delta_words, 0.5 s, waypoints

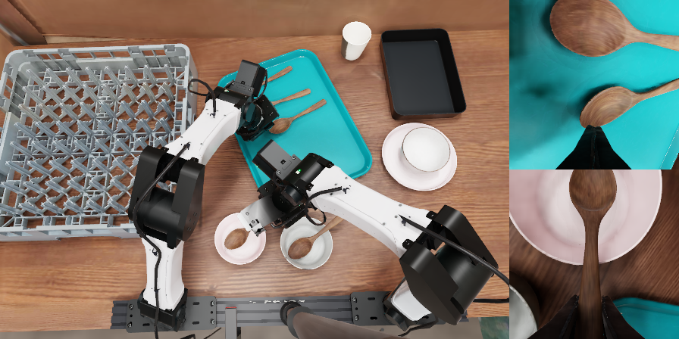R 10 817 186, -32 95 -7, -59 -13 80, 14. L 6 836 421, 37 90 25, 77 -44 46, 0. Camera 891, -3 94 34, 100 3 0

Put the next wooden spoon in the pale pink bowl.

R right 3 down 10 near 3 tipnear 1 ccw 1 tipright 1 close 14 L right 0 tipaway 0
